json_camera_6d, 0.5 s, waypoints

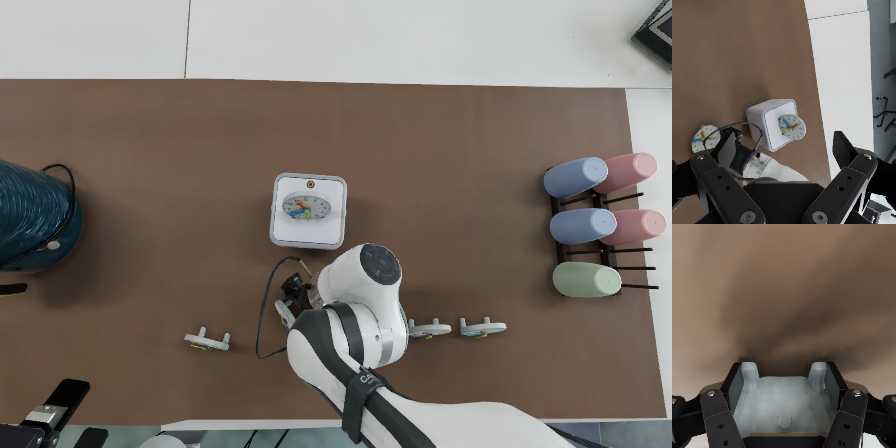R -94 204 731, -46 43 78, 57 81 -11, 69. L -224 167 292, 4 -56 83, 23 -80 -55, 88. Camera 765, 1 -14 -99
{"right": {"position": [-0.094, 0.204, 0.731], "rotation": [0.677, -0.398, 0.619, 0.574, 0.812, -0.106], "gripper": 0.069}, "left": {"position": [-0.224, 0.167, 0.292], "rotation": [-0.972, -0.212, -0.102, 0.233, -0.800, -0.553], "gripper": 0.088}}

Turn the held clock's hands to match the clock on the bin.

{"right": {"position": [-0.026, 0.129, 0.571], "rotation": [0.309, -0.428, 0.850, 0.506, 0.830, 0.234], "gripper": 0.048}, "left": {"position": [-0.042, 0.143, 0.314], "rotation": [-0.971, -0.215, -0.106, 0.237, -0.801, -0.550], "gripper": 0.087}}
